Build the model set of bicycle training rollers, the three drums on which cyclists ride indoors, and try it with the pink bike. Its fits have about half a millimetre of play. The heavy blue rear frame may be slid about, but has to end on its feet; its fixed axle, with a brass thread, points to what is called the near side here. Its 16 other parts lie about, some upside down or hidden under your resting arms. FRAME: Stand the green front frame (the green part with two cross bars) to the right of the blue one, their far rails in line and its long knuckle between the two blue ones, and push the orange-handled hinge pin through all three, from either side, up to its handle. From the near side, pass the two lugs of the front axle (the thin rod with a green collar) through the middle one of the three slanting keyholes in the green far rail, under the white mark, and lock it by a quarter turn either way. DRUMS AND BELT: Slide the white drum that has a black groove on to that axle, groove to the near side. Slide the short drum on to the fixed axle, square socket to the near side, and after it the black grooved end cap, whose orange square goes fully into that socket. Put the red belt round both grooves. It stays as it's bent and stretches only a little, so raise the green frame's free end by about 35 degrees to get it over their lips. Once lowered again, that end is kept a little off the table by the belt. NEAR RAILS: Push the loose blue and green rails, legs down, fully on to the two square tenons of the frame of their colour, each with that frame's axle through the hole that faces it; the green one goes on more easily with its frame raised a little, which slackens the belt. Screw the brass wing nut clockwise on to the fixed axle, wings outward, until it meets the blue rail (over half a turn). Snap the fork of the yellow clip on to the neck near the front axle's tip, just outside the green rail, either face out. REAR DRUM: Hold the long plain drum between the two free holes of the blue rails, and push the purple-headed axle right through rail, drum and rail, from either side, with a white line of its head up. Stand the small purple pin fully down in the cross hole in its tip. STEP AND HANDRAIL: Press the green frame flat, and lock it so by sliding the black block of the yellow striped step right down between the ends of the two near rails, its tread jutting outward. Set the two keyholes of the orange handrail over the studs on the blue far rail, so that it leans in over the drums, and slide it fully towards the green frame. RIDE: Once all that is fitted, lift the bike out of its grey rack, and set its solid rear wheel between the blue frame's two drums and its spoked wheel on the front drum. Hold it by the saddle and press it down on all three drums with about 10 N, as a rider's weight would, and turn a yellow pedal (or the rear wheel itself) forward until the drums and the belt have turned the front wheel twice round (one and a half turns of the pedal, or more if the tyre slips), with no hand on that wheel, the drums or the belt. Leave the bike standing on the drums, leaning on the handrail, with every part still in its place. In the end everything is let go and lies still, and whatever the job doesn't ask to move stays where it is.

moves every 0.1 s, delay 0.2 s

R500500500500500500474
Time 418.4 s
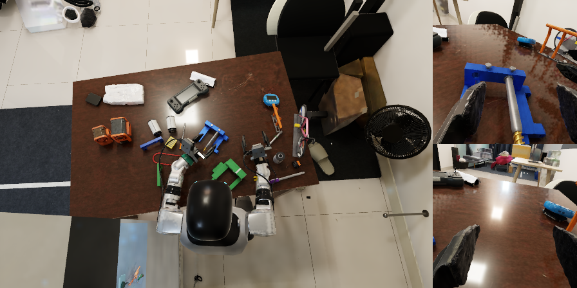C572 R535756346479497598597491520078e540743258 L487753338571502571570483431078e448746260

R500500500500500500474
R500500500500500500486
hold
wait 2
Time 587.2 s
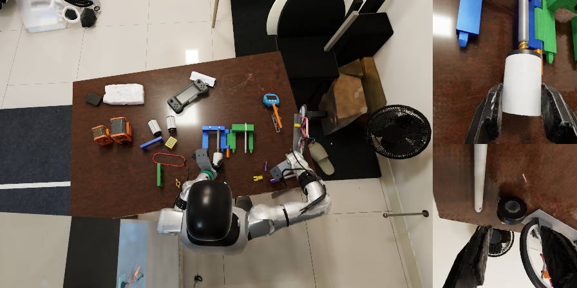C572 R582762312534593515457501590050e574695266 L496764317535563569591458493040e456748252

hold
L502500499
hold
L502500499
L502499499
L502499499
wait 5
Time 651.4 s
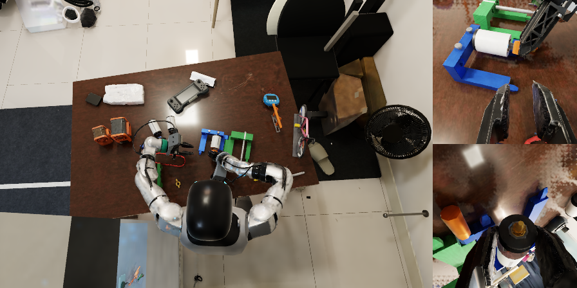C572 R490765325459577548417446514037e552716289 L469756326592540497497499400026e433716289

L499498503
L499498503
R501499502500500500504 L499498503
R501499504 L499498502
R501499505 L499498502
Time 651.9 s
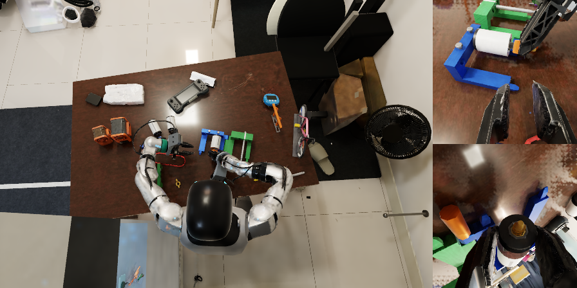C572 R491765325459577548417447515037e552716289 L469756326591540497497500400026e433716289

R502500505 L500498502
R502500505 L500498502
R502500505501501499500 L499498502
R502500505 L499498502
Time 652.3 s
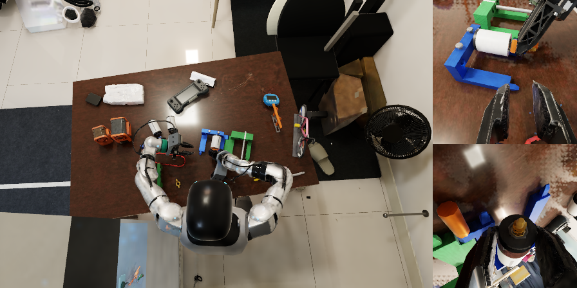C572 R491765326459578548417447515037e552716289 L469756326592540497497500400026e433716289

R502499506 L499498502
R501499507 L499498502
R502500508 L499498502
R502500508 L499498502
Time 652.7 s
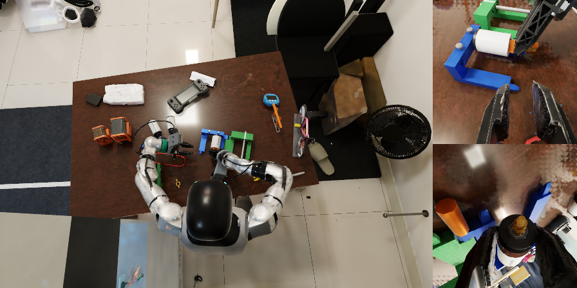C572 R491765327459578548416448514037e551715290 L469756326592540497497499400026e433716289

R502500508 L499498502
R502500506 L499498502
R501500505 L499499502
R501500504 L499499502
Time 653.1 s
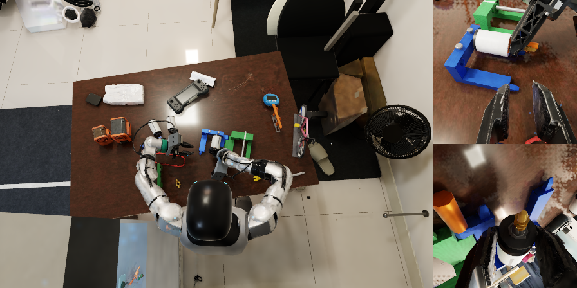C572 R491765329459578547416448514037e551715290 L469756326592540497497500400026e433716289

R501500504 L498499502
R501500503 L499498502
R501500503 L499498502
R501499503 L499498502
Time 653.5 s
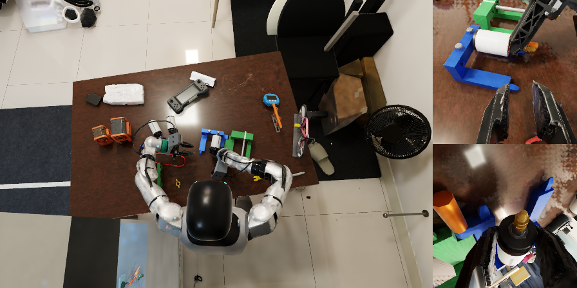C572 R491765329459578547416448515037e551715290 L469756326591540498497500400026e433716289

R501500503 L499498502
R501500503 L499499502
R501500503 L499498502
R501500503 L499498502
R501500503 L499499501
R501500503 L499498501
R501500503501501500514 L499498502
R501500503501501500507
R501499503 L499499502
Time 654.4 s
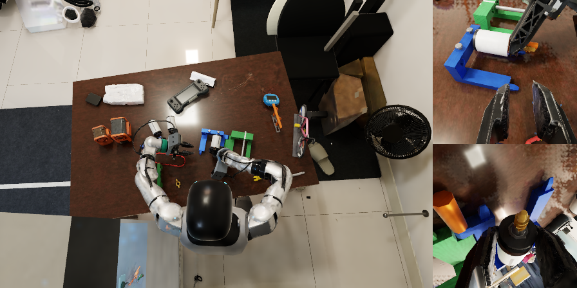C572 R491765329459578547416448515039e551715290 L469756326592540498497500400026e433716289

R497500497 L499499502
R498501496 L500498502
R498501496 L500498502
R498501496
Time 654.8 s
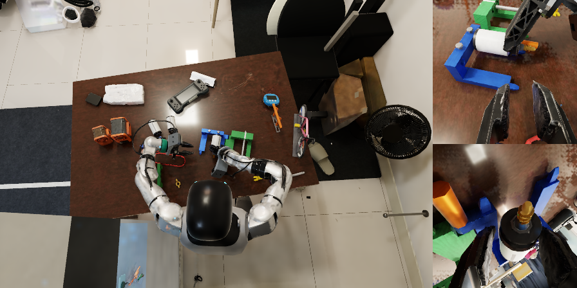C572 R493765331461577550417447516044e551714290 L469756326591540498497500400026e433716289

R498501494 L499499501
R498501492498497500500 L499499501
R497501491498497500500
R497502490498497500500 L499499502
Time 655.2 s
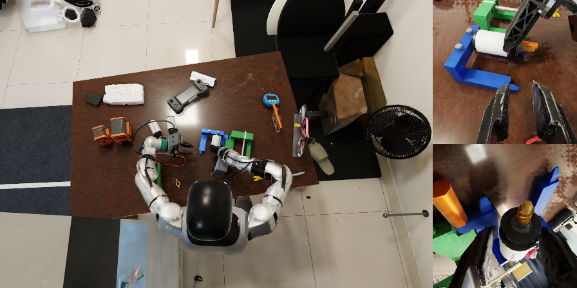C572 R493765331461577550416448516044e551714290 L469756326592540497497500400026e433716289

R497503490 L499499502
R496503490 L499499501
R497503492
R497503492
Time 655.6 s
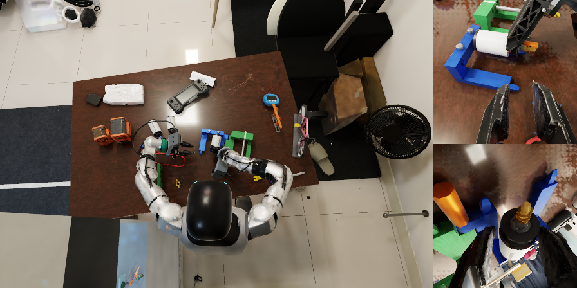C572 R493764330461578550416448516044e551714290 L469756326592540498498500400026e433716289

R497503492
R497503493
R497504493
R498504493
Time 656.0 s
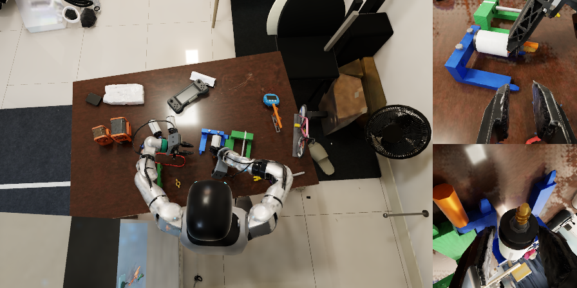C572 R493764330461578550416448516044e551714290 L469756326592540498498500400026e433715289

R498504493
R497503493
R497503493
R497503493
R497503493
R497503493
R497503495
R498502496
R498501498
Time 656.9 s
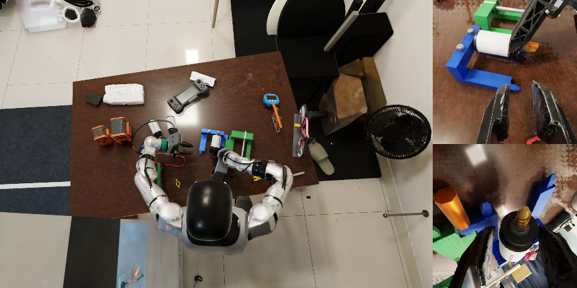C572 R492765329461578549416448516044e551715290 L469755326592540498498501400026e433715289

R499501498
R499501498
R499501498
R498501499
R499501499
R499500499500500500460
R499500499500500500460
R501501499500500499465
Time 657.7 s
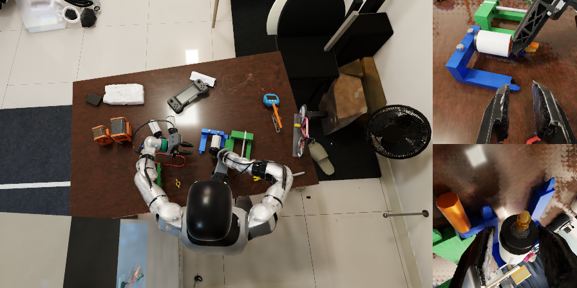C572 R492765329460578548416448515040e551715290 L469755326591540498498501400026e433715289

R500501500499500500465
R500501500499500500465
hold
hold
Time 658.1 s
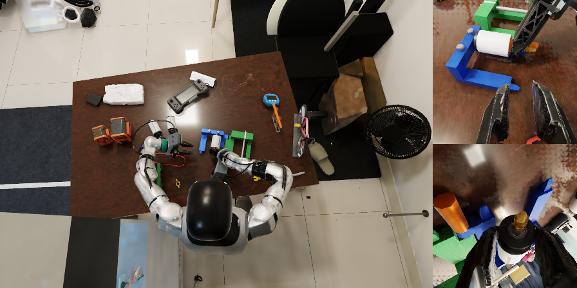C572 R492765328459578548416447514036e551715290 L469755326591540498498501400026e433715289

hold
hold
R501501501
R501501502501501500490
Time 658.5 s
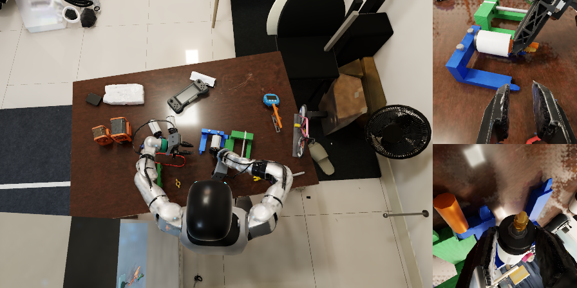C572 R492765328459578548416447514036e551715290 L469755326591540498498501400026e433715289

R501500503
R501500504
R502500504
R502500504501500501490
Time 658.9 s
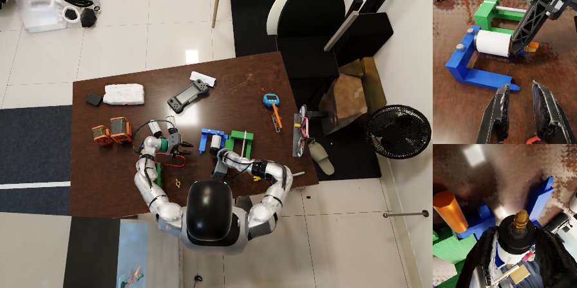C572 R492765329459577549416447514036e551715290 L469755326591540498498501400026e433715289

R501500503
R501500503
R501500503
R501500502
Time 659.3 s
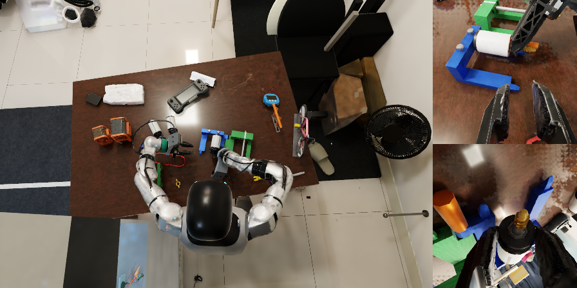C572 R492765329459577548416447514036e551715290 L469755326591540498498501400026e433715289

R501500502
R501500502
R501500502
R501500502
R501500502
R501500502
R501500502
R501500502
R501500502
R501500502501501500519
R501500502501501500519
R501500502501501500516
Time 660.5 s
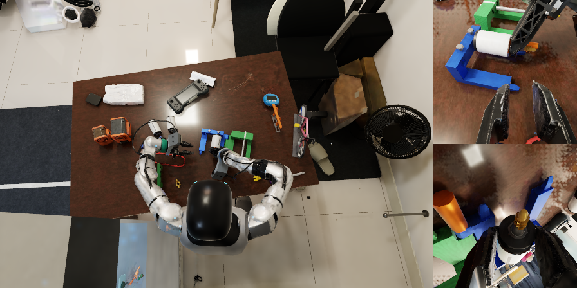C572 R492765329458577548417446514038e551715290 L469755326591540498498501400026e433715289

hold
hold
hold
hold
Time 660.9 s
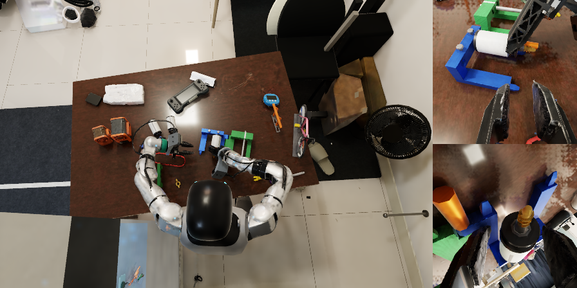C572 R492765330460577550417447515054e551715290 L469755326591540498498501400026e433715289

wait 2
R500499498
R500499497
R501498495
R503498496
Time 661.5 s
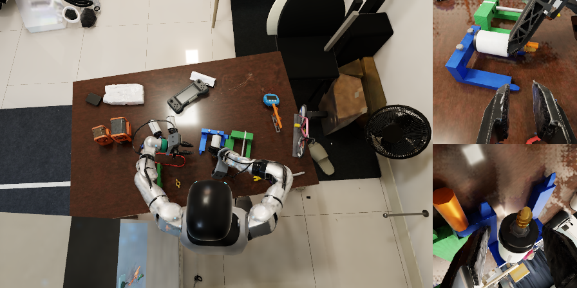C572 R492765330459577549417446514054e552715290 L469755326591540498498501400026e433715289

R507491492
R510484488
R512477488500499502500
R510473490501498505500
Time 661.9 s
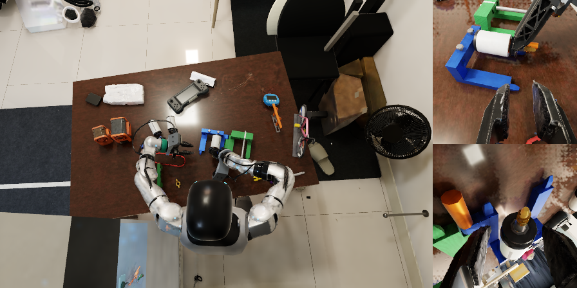C572 R494763327459577549416447514054e554714289 L469755326591540498498501400026e433715289

R511471498501497510500
R510469505502495515500
R511469511502494517500
R510469513502493518500
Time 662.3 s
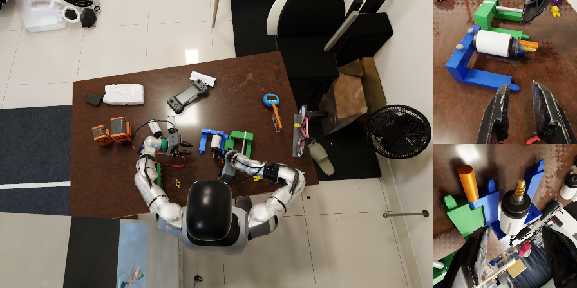C572 R499754326454573551420441511054e561709285 L469755326591540498498501400026e433715289

R512469514502493519500
R513468516503494519500
R514466517503494519500
R514465518503494519500
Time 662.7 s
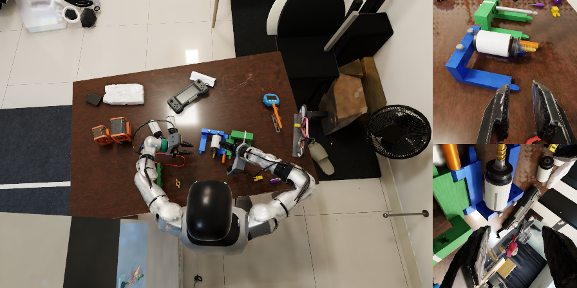C572 R504744330436560549433426503054e567703280 L469755326591540498498501400026e433715289

R515465518504495519500
R517465519504496519500
R512475514503498513500
R507485509502500506500
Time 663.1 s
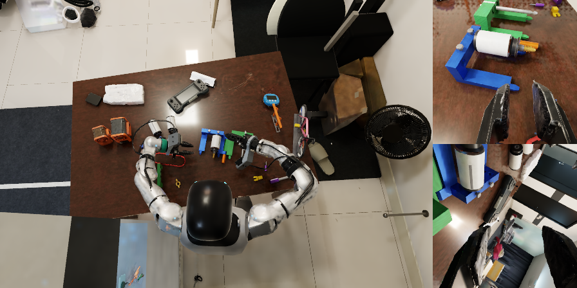C572 R508734335421542545451413495054e568701279 L469755326591540498498501400026e433715289

R502492503
R500493503
R501493503
R501493503
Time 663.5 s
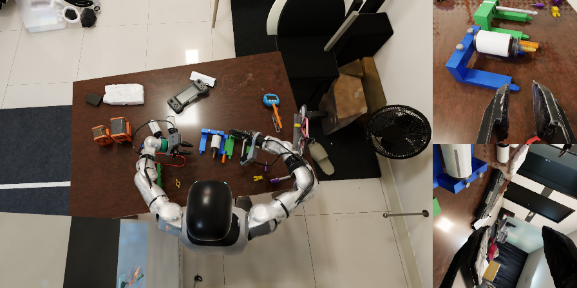C572 R510731337418536545457410493054e567700280 L469755326591540498498501400026e433715289

R501493503
R501493503
R501494503
R501494503
R501494503
R501494503
R501494503
R501494503
R501495503
R501497502
R501498501
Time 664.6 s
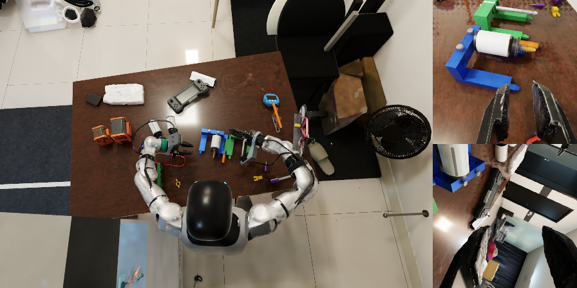C572 R510730338418535545457410492054e567700280 L469755326591540498498501400026e433715289

R500498501
R500498501
R500498501
R500498500
R500498501
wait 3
L500490500500500500526
L500480500500500500526
L501485498499501500515
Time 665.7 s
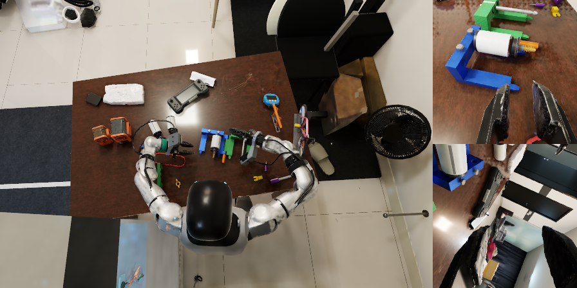C572 R510729338418534545458410492054e567700280 L468754327592540499498501400037e432714289

L503497496
L502502498
L501502499
L501502499
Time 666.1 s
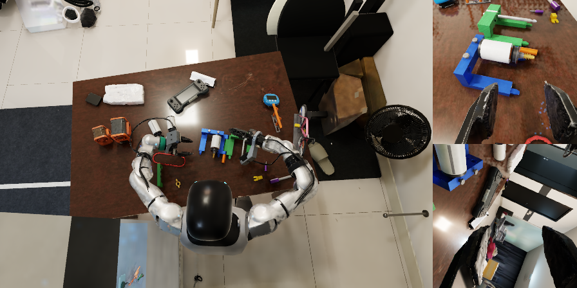C572 R510729338418534545458410492054e567700280 L468750327592540499498501400051e430710288

L501501499
L501501499
L501501499
L501501499
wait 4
L501501500e500501500
L505501502499498499500e501502500
L509500507499495497500e502503501
L515500511498493495500e503505501
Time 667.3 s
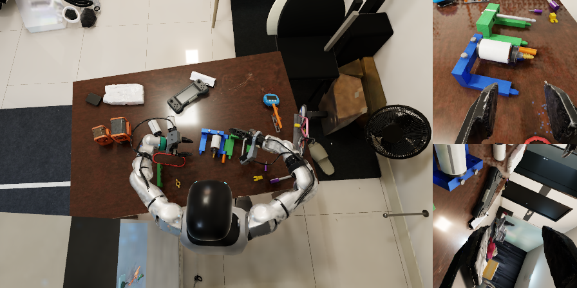C572 R510729338418534545458410492054e567700280 L469751327591540498498500400051e430711289

L519500515497491494500e504507501
L522499518497488493500e504508501
L525498521496486492500e504508501
L526498523496485492500e505509500
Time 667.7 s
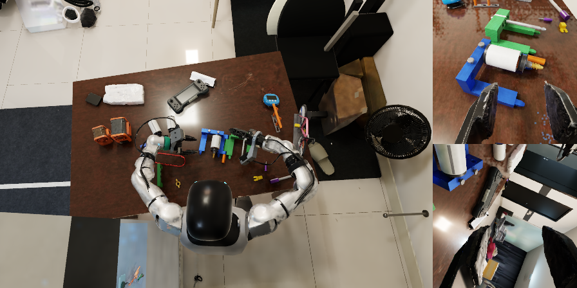C572 R510729338418534545458410492054e567700280 L475751331593535507509497400051e431713289

L526497525495483493500e506511500
L525496526495482494500e505511499
L523496527495481494500e506512499
L521496528496480495500e507513499
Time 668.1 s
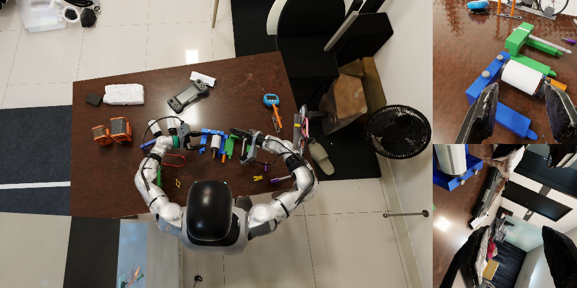C572 R510729338418534545458410492054e567700280 L482752338593530522526490404051e433716289

L515495529496478497500e506513498
L509495529496477498500e505513497
L502494529496476499500e505513496
L494493528496475501500e505513495
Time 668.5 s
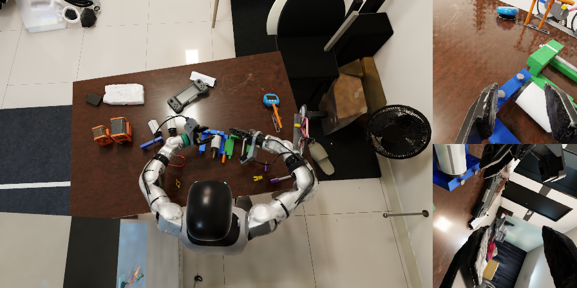C572 R510729338418534545458410492054e567700280 L489753348584530546553481417051e436721288

L486494526496474503500e505513494
L477493525497473504500e505513494
L469494522497472505500e505513493
L460495519497472506500e504512493
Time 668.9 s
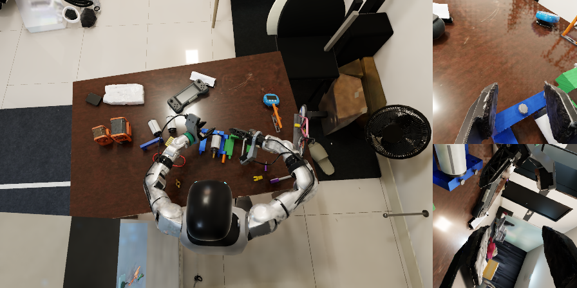C572 R510729338418534545458410492054e567700280 L486754356567536565574478436051e437726286

L454497514497472507500e504512492
L449498510496472508500e504511492
L447499504496472508500e504511492
L446500499495474508500e503509492
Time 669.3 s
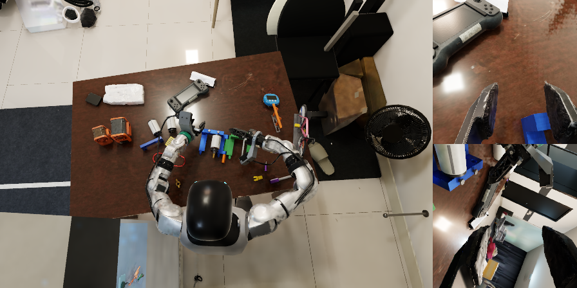C572 R510729338418534545458410492054e567700280 L472756362538546581593482467051e439730283

L447501494495476508500e503509492
L451501491495478508500e503508493
L457501489496481507500e502507494
L464500490497485506500e501505495
